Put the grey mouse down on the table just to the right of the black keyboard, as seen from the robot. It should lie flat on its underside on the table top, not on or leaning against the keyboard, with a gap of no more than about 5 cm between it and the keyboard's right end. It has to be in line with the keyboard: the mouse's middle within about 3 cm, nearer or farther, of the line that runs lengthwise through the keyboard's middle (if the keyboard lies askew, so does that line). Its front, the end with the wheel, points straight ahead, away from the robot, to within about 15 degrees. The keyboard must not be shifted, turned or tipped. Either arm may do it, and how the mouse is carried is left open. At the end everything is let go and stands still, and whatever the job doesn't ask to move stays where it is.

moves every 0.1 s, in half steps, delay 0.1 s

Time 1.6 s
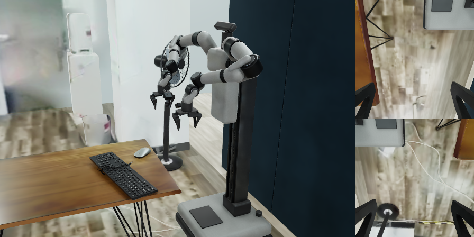C520 R479659738501600500408500462089e506572809 L513659657501600501592499538089e582572624

B519494500
B519494500
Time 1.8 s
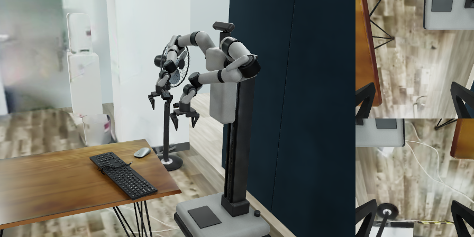C520 R476659738501600500408500462089e503572809 L511659657501600501592499538089e580572624

B518495500
B518495500
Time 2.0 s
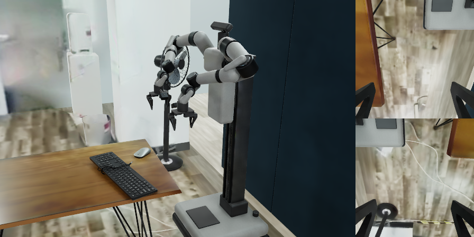C520 R474659738501600500408500462089e500572809 L508659656501600501592499538089e577572624

B518495500
B519494500
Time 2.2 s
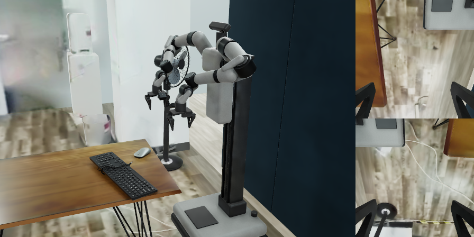C520 R472659737501600500408500462089e498572808 L506659656501600501592499538089e575572623

B519494500
B519494500
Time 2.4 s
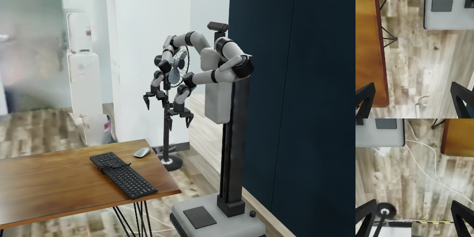C520 R469659737501600500408500462089e496572808 L503659656501600501592499538089e572572623

B519494500
B518495500
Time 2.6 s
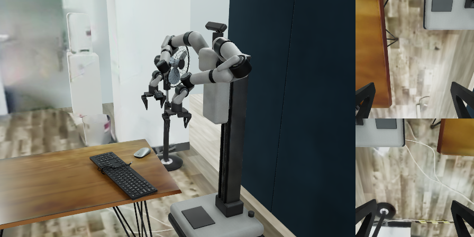C520 R466659737501600500408500462089e493572808 L500659655501600501592499538089e569572623

B518495500
B518495500
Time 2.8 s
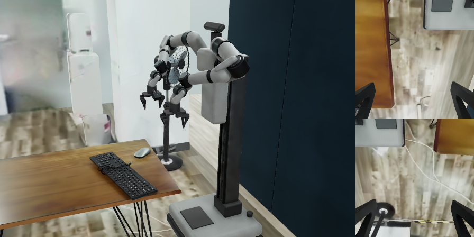C520 R464659736501600500408500462089e490572807 L498659655501600501592499538089e567572622

B519494500
B519494500
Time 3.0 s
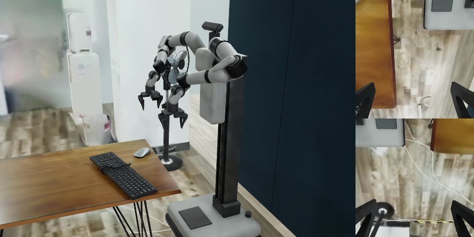C520 R462659736501600500408500462089e488572807 L496659655501600501592499538089e565572622

B519494500
B519494500
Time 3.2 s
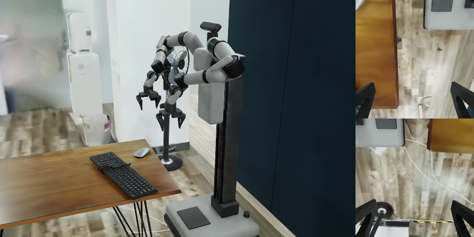C520 R459659736501600500408500462089e485572807 L493659654501600501592499538089e562572622

B518495500
B518495500
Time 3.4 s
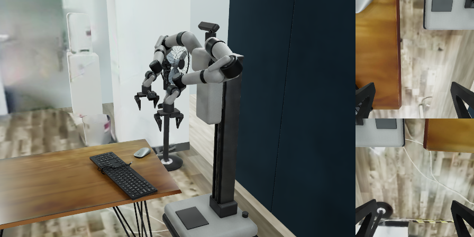C520 R456659735501600500408500462089e483572806 L490659654501600501592499538089e559572621

B518495500
B519494500
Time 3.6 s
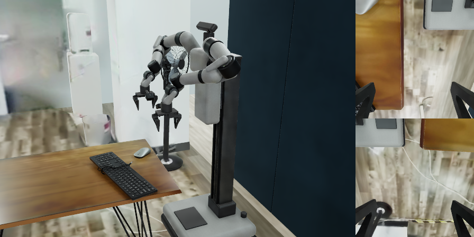C520 R453659735501600500408500462089e480572806 L488659653501600501592499538089e556572621

B519494500
B519494501
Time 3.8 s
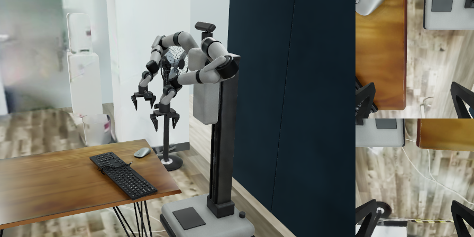C520 R451659735501600500408500462089e477572806 L485659653501600501592499538089e554572621

B519494500
B518495500
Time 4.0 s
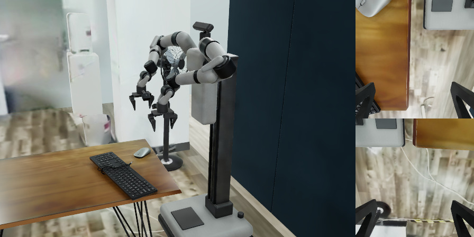C520 R449659734501600500408500462089e475572805 L483659653501600501592499538089e552572620

B518495500
B518495500
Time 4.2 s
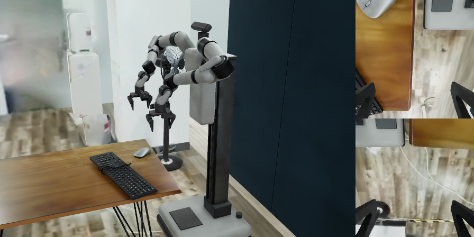C520 R446659734501600500408500462089e473572805 L481659653501600501592499538089e549572620

B519495500
B519494500
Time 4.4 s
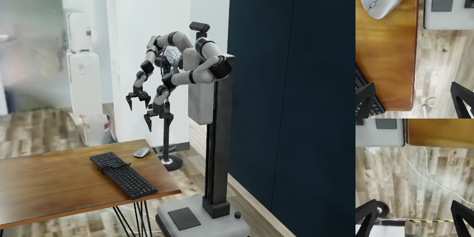C520 R444659734501600500408500462089e471572805 L478659652501600501592499538089e547572620

B519494500
B519494500
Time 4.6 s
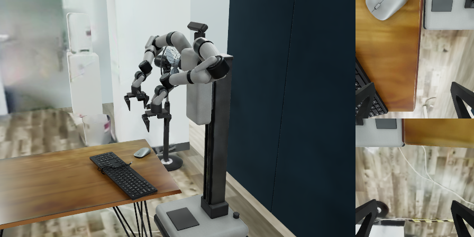C520 R442659733501600500408500462089e468572804 L476659652501600501592499538089e545572619

B519494500
B518495500
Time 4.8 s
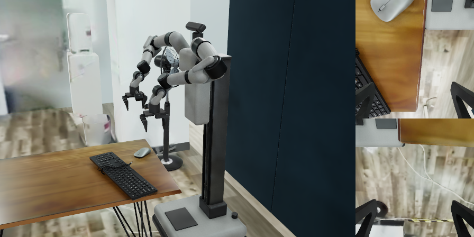C520 R439659733501600500408500462089e465572804 L473659652501600501592499538089e542572619

B518495500
B518495500
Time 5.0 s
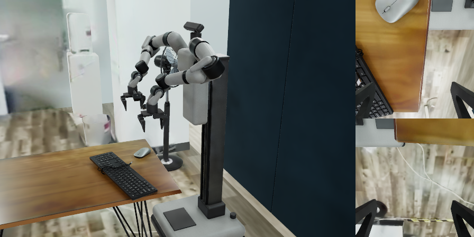C520 R436659733501600500408500462089e463572804 L471659651501600501592499538089e539572619

B518494500
B519494500
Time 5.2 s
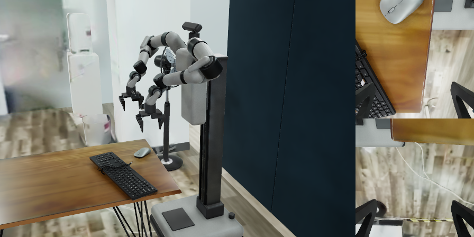C520 R434659732501600500408500462089e461572803 L468659651501600501592499538089e537572618

B519494500
B519494500
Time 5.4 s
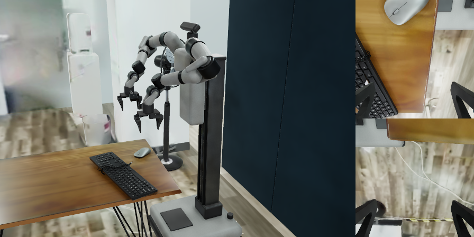C520 R432659732501600500408500462089e458572803 L466659651501600501592499538089e535572618

B519495500
B519495500
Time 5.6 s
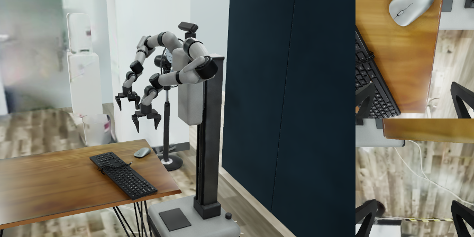C520 R429659732501600500408500462089e455572803 L463659650501600501592499538089e532572618

B518495500
B518494500
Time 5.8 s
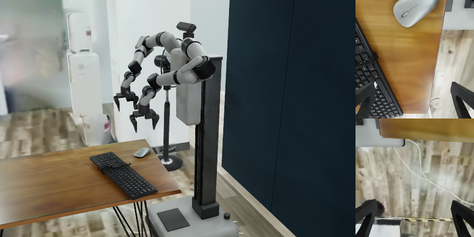C520 R426659731501600500408500462089e453572802 L461659650501600501592499538089e530572617

B518494500
B519494500
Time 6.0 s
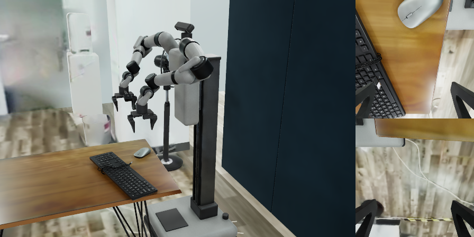C520 R424659731501600500408500462089e450572802 L458659649501600501592499538089e527572617

B519495500
B514496500
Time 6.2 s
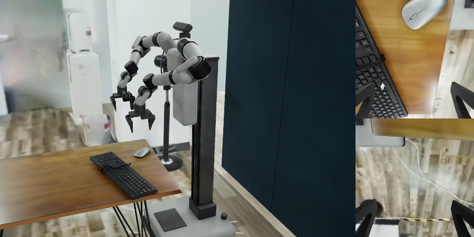C520 R422659731501600500408500462089e448572802 L456659649501600501592499538089e525572617

B509497500
hold
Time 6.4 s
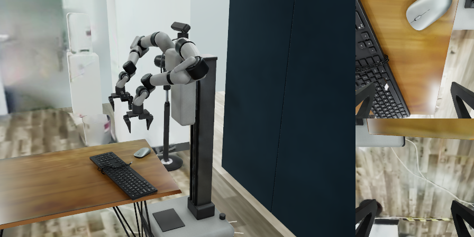C520 R419659730501600500408500462089e446572801 L453659649501600501592499538089e522572616

hold
hold
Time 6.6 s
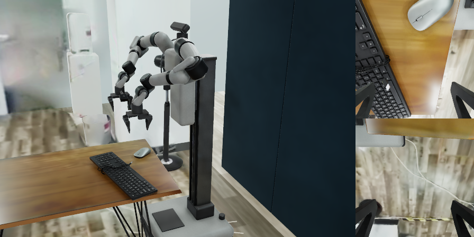C520 R419659730501600500408500462089e445572801 L453659649501600501592499538089e522572616

hold
L501512518496516500500
L502522538491532501500
L504530552491540501500
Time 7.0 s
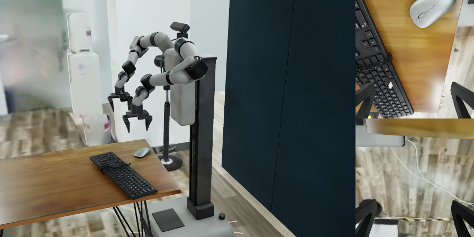C520 R419659730501600500408500462089e445572801 L453660649500600497594501533089e521573616

L498528551490540502500
L497528544488540502500e452494512
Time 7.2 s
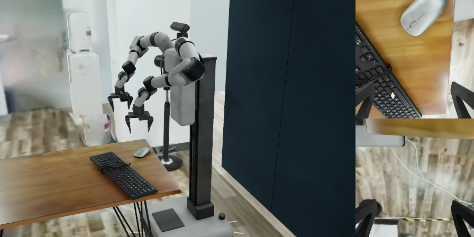C520 R419659730501600500408500462089e445572801 L454664656499600493599502517089e517574617

L499530545489540500500e446492514
L489528541490540504500
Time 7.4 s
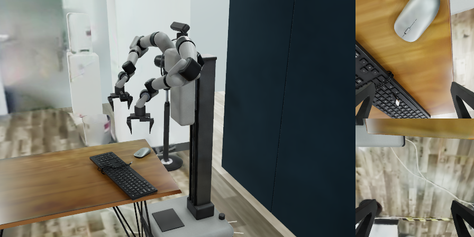C520 R419659730501600500408500462089e445572801 L456668660500600490600500503089e512574618

L487530540489542506500
L497540538488542502500
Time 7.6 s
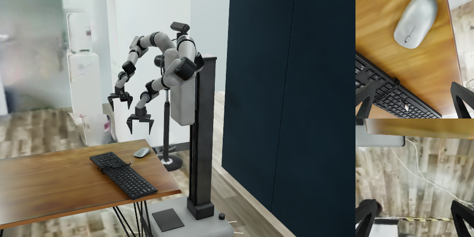C520 R419659730501600500408500462089e445572801 L454670663497599487600502493089e509574619

L497540538488542502500
L495522522495524502500
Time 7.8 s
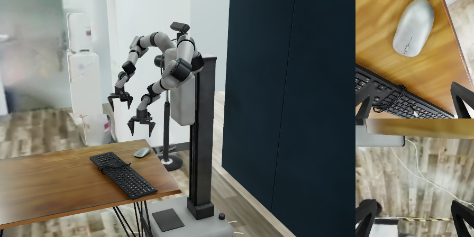C520 R419659730501600500408500462089e445572801 L454674666494599484598502479089e505576621

L496522520495522502500
L498528514493524501500
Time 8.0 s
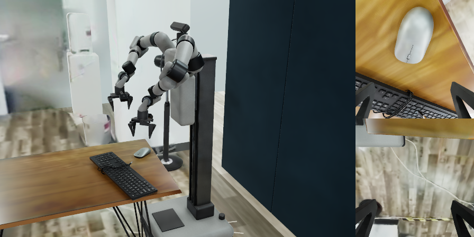C520 R419659730501600500408500462089e445572801 L454677668493598483596502471089e501577622

L500532520494526500500
L498518514497516501500
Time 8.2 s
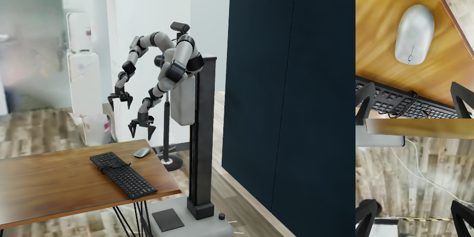C520 R419659730501600500408500462089e445572801 L454679669491598480593501463089e499578623

L499516508497512501500
L501516507497514501500
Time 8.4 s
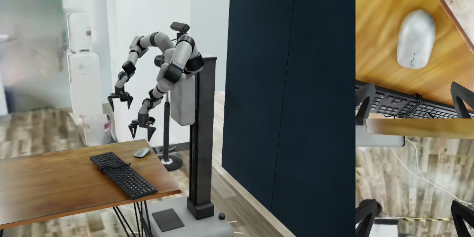C520 R419659730501600500408500462089e445572801 L454681670489597480591501458089e497579624

L501518509497514501500e480502511
L499514508497512501500e483502510
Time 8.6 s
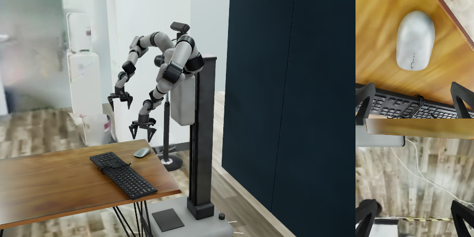C520 R419659730501600500408500462089e445572801 L454683671489597479589501455089e496579624

L497510507497510501500
L498510506497510501500
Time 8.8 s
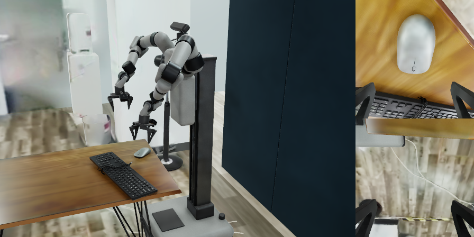C520 R419659730501600500408500462089e445572801 L454684672488597479588501452089e495579625

L501514503496510498500
L500512504498510499500
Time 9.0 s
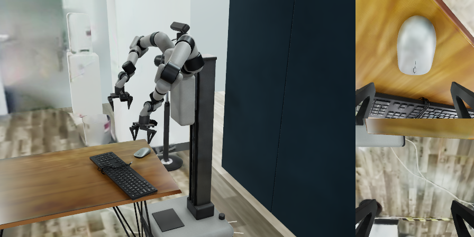C520 R419659730501600500408500462089e445572801 L454685672487597479587500450089e494580625

L500508504498506499500
L503504503
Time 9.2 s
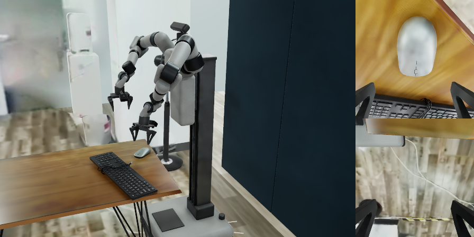C520 R419659730501600500408500462089e445572801 L454686672487597478585500448089e493580626

hold
hold
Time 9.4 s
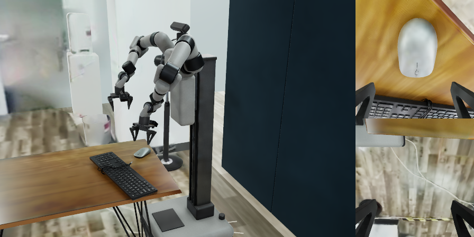C520 R419659730501600500408500462089e445572801 L454686673487597478585500447089e493580626

hold
L505526498
L509548495500504500500
